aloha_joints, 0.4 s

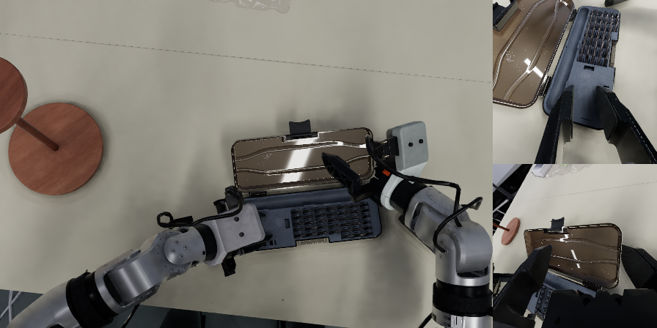R joints -35 -29 -1 3 47 62 18, 355 -93 51, 57 65 -51, 44 -76 -48, 84. L joints -25 47 -35 -33 -33 47 -15, 233 18 27, 35 -71 -61, -90 -43 -1, 25. Camera 146 30 833, 21 3 -98, 13 -99 0
[-0.431, 0.816, -0.615, -0.576, -0.573, 0.816, -0.257, 0.30, -0.617, -0.509, -0.015, 0.053, 0.823, 1.086, 0.317, 1.00]

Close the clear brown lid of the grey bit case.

[-0.472, 0.825, -0.540, -0.650, -0.673, 1.015, -0.238, 0.30, -0.613, -0.681, 0.105, -0.027, 0.772, 1.013, 0.557, 1.00]
